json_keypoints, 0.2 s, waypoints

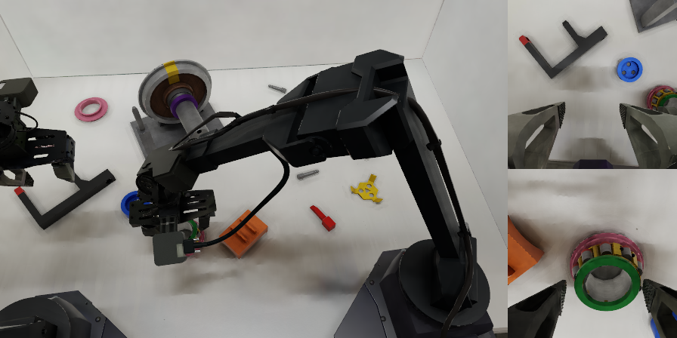R 204 98 61, 0 -1 -100, 0 100 -1, 67. L 259 293 204, 16 1 -99, -2 -100 -1, 62. Camera -119 -3 715, 56 -8 -83, -15 -99 -1
{"right": {"points": [203.9, 99.2, 181.3, 203.4, 54.8, 61.6, 203.8, 141.9, 61.0]}, "left": {"points": [240.6, 292.2, 322.1, 258.7, 251.9, 203.2, 260.1, 334.2, 203.9]}}

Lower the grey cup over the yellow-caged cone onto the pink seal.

{"right": {"points": [204.3, 99.4, 218.9, 204.9, 57.0, 98.4, 205.3, 144.6, 99.4]}, "left": {"points": [240.5, 292.6, 322.0, 258.4, 252.0, 203.1, 259.9, 334.6, 203.8]}}
